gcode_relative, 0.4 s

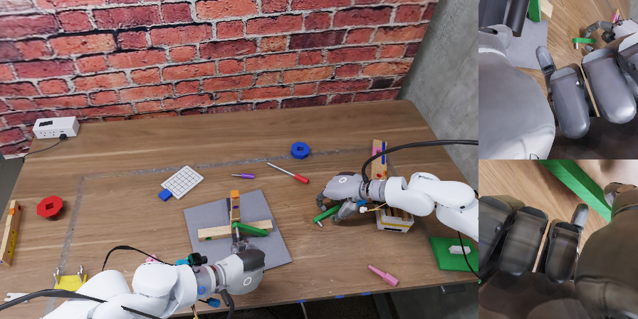R 509 -271 24, -1 0 -100, -93 -37 0, 23, tips -56 -149 229, -53 -178 229, -26 -147 132, -5 -150 127, 11 -158 120. L 375 11 119, 86 -6 -51, -3 -100 7, 29, tips -73 149 216, -72 186 217, -34 149 119, -14 153 120, 4 157 115. Camera 41 66 873, 64 -10 -76, -15 -99 0

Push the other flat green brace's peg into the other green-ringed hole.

T1 G91 G1 X1.5 Y0.3 Z-11.3 A0.0 B0.0 C0.0 S25.3
T2 G91 G1 X0.0 Y0.0 Z0.0 A0.0 B0.0 C0.0 S32.1
